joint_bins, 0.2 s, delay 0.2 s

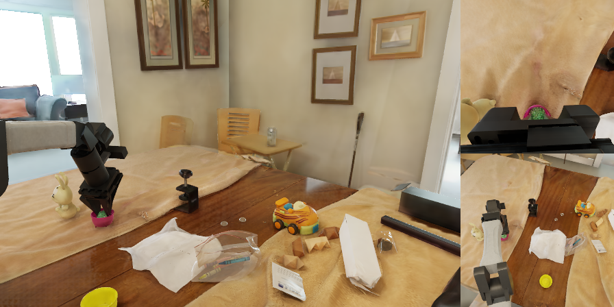R joints 38 146 136 -54 -1 0, 438 349 39, 35 29 -89, 62 -78 -1, 26. Camera 202 -449 424, 63 72 -28, 75 -66 0

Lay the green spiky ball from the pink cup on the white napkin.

128 125 127 129 128 128 68
